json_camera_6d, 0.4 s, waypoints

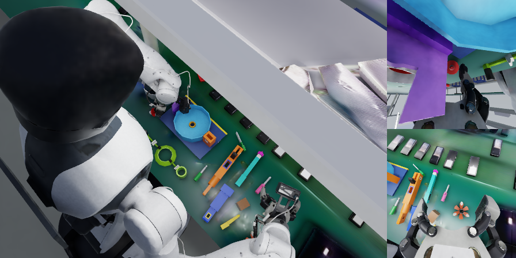R 311 238 943, 34 -47 82, 90 40 -15, 120. L -160 -83 1197, -27 30 91, -12 93 -35, 35. Camera 1131, 0 -35 -94
{"right": {"position": [0.311, 0.238, 0.943], "rotation": [0.262, -0.786, -0.560, 0.903, 0.405, -0.146], "gripper": 0.120}, "left": {"position": [-0.160, -0.083, 1.197], "rotation": [0.955, 0.203, 0.218, -0.119, 0.931, -0.346], "gripper": 0.035}}

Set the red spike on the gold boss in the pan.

{"right": {"position": [0.311, 0.238, 0.943], "rotation": [0.262, -0.786, -0.560, 0.903, 0.405, -0.146], "gripper": 0.120}, "left": {"position": [-0.162, -0.081, 1.204], "rotation": [0.955, 0.203, 0.217, -0.119, 0.931, -0.346], "gripper": 0.035}}
